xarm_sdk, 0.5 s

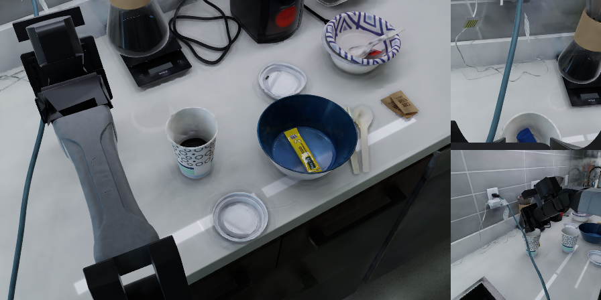R 459 421 152, 61 56 -56, 67 -74 0, 57. Camera -2 -5 813, 54 19 -82, 33 -94 0
arm.set_servo_cartesian([459.1, 420.9, 151.6, 179.9, -55.8, 42.5])
arm.set_gripper_position(652)

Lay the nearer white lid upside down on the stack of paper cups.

arm.set_servo_cartesian([433.4, 392.2, 196.7, 194.8, -60.0, 22.2])
arm.set_gripper_position(731)
